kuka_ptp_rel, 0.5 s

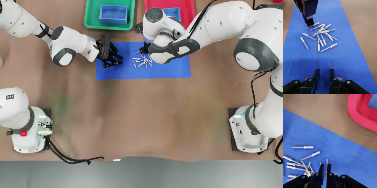R joints 40 31 12 -119 -9 148 31, 350 -59 30, -2 0 -100, 47 -88 -1, 9. L joints 16 51 -42 -144 46 196 40, 313 104 17, -7 -69 -72, -99 11 0, 24. Camera -158 -23 1257, 23 1 -97, 0 -100 -1

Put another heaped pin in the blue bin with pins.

R: PTP_REL {A1 0.23, A2 0.97, A3 -0.34, A4 0.21, A5 -0.19, A6 0.82, A7 0.13}
R: GRIP(10.0)
L: GRIP(24.3)
